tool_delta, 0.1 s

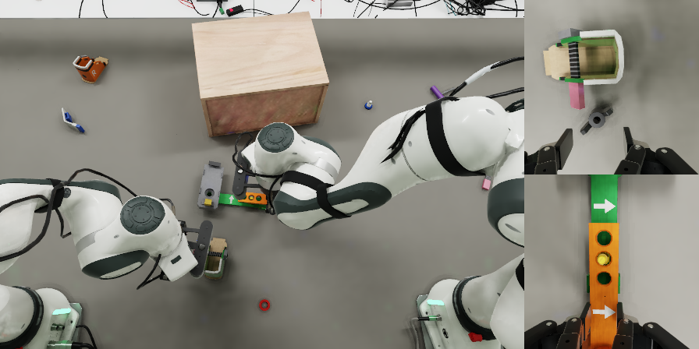R 48 984 353, 3 100 0, 11 0 99, 30. L -189 958 187, 0 100 -1, -15 -1 -99, 58. Camera 1028, 2 92 40, 100 -2 0

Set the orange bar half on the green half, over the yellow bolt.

R500500500500500500470 L497498500500500500501
